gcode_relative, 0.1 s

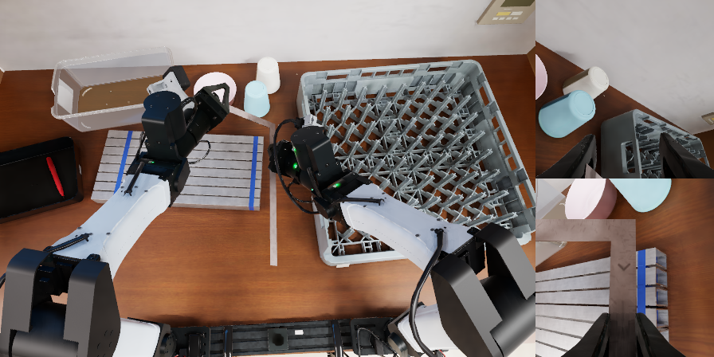R 399 -6 137, 67 44 -60, -5 -78 -62, 17. L 486 110 236, 86 -41 -29, -4 -64 77, 40. Camera 71 25 795, 37 -2 -93, -4 -100 0

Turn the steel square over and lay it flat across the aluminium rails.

T1 G91 G1 X-0.2 Y0.0 Z-0.6 A0.0 B0.0 C0.0 S0.0
T2 G91 G1 X-0.6 Y0.4 Z0.2 A0.0 B0.0 C0.0 S40.4
